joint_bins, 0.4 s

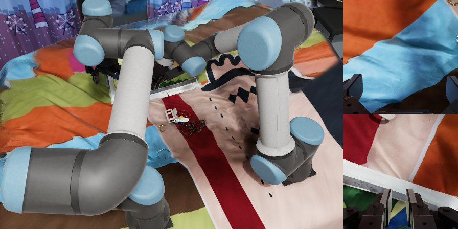R joints -160 -71 112 -144 -81 178, 492 81 109, 15 22 -96, -40 91 15, 16. L joints -203 -117 115 -89 -89 17, 334 284 325, 1 1 -100, -64 -77 -2, 85. Camera -489 377 1104, 61 -23 -76, -35 -94 0

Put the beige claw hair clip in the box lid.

79 100 177 143 185 151 49 128 128 128 128 128 128 255
